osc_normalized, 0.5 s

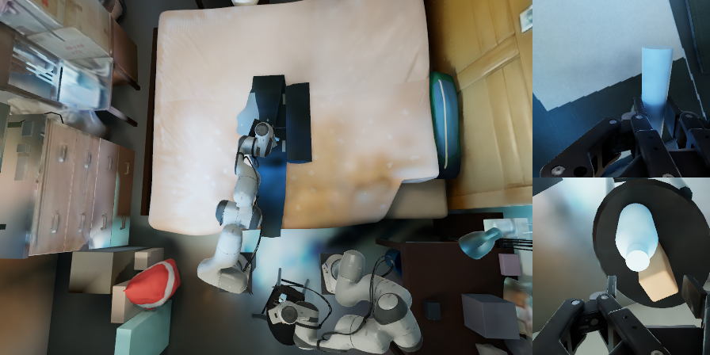R -192 7 147, -19 8 -98, -38 -93 0, 63. L 787 83 69, 20 -7 -98, 89 -40 21, 22. Camera 264 -26 1721, 16 8 -98, 0 -100 -8

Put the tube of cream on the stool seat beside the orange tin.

[0.002, 0.005, -0.002, 0.000, 0.004, 0.001, -0.44, -0.018, 0.006, 0.101, 0.000, 0.000, 0.000, 1.00]
